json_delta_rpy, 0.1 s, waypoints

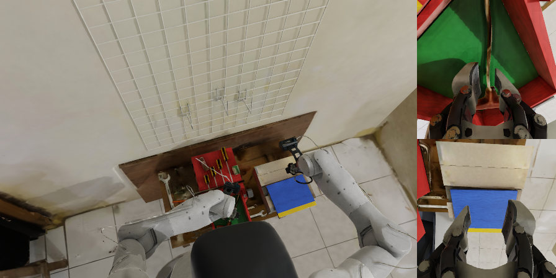R 478 -305 225, 25 9 -96, 34 -94 0, 46. L 303 -47 113, 1 -24 -97, -34 -91 22, 20. Camera 54 43 1481, 41 1 -91, 0 -100 -1

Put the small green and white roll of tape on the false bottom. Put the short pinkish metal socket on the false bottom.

{"right": {"position": {"x": 0.5, "y": -0.6, "z": 0.1}, "rotation": {"roll": -0.2, "pitch": -0.1, "yaw": 0.0}, "grip": 0.37}, "left": {"position": {"x": 0.6, "y": -0.3, "z": 36.4}, "rotation": {"roll": 0.1, "pitch": 0.1, "yaw": -0.2}, "grip": 0.17}}
